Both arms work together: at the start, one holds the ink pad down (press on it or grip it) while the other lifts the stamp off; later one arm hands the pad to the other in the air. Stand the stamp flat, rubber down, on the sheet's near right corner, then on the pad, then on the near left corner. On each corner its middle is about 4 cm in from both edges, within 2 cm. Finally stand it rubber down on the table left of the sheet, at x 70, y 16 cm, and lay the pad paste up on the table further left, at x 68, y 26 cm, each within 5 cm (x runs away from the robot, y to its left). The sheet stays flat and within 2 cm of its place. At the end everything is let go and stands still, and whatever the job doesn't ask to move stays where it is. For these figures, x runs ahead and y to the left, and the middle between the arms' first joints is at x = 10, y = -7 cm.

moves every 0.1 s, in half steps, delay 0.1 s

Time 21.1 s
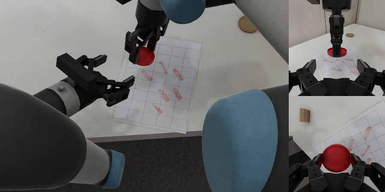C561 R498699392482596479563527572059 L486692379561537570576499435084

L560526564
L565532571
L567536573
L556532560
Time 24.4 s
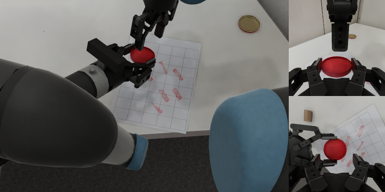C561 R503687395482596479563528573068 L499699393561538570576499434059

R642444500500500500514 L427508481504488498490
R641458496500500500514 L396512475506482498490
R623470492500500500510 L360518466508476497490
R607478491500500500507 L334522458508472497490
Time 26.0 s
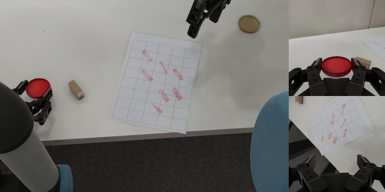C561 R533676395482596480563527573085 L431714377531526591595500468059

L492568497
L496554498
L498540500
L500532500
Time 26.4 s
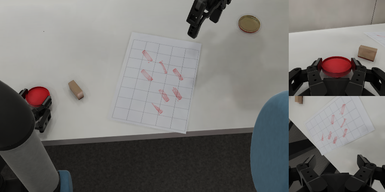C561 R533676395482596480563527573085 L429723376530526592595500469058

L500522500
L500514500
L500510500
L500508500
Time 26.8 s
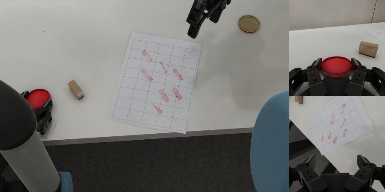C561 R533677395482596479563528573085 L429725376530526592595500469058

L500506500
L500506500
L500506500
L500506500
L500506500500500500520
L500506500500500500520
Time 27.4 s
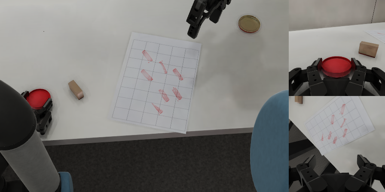C561 R533677395482596479563528573085 L429725376530526592595500469058

L502506500500498500520
L502506500498498500520
L499490492498500500512
L497476486
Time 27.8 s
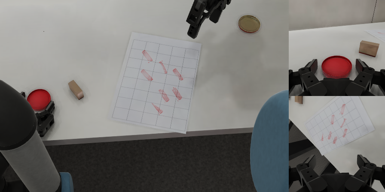C561 R533677395482596479563528573085 L429726376530526592595500469078

L492450469
L487426457
L482410445502500500504
L480402438502500500505
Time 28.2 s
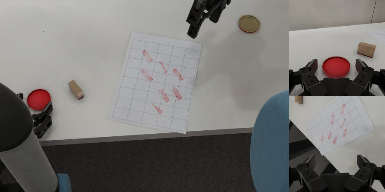C561 R533677395482596480563528573085 L428722373530527592595499469078

L480406440502500500506
L482414445502500500506
L485430455
L488444465
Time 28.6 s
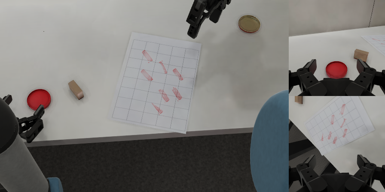C561 R533677395482596480563528573085 L426712366530527592595499469083

L492460475
L495472486
L499480492
L498486496
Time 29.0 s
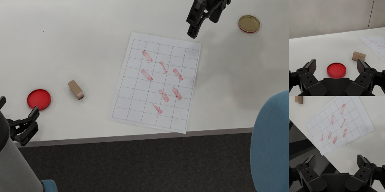C561 R533677395482596480563528573085 L424708363530527592595499469083

L500488498
L500490500
L500492500
L500496500
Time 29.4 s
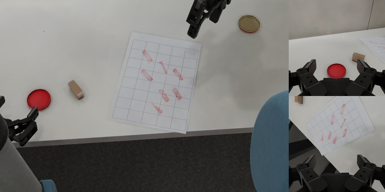C561 R533677395482596480563528573085 L424706362530526592595500469083

hold
hold
hold
hold
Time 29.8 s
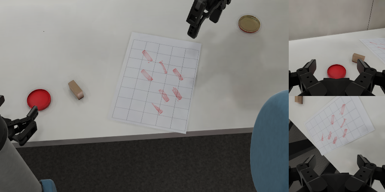C561 R533677395482596480563528573085 L424706362530526592595500469083

hold
hold
hold
hold
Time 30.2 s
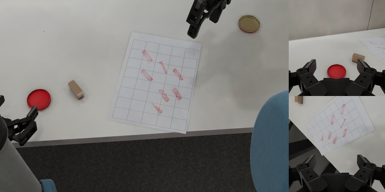C561 R533677395482596480563528573085 L424706362530526592595500469083

hold
hold
hold
hold
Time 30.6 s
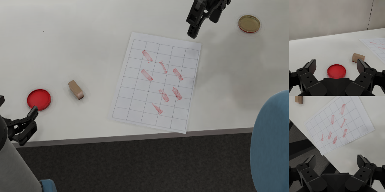C561 R533677395482596480563528573085 L424706362530526592595500469083

hold
hold
hold
hold
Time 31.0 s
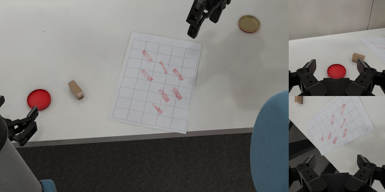C561 R533677395482596480563528573085 L424706362530526592595500469083

done
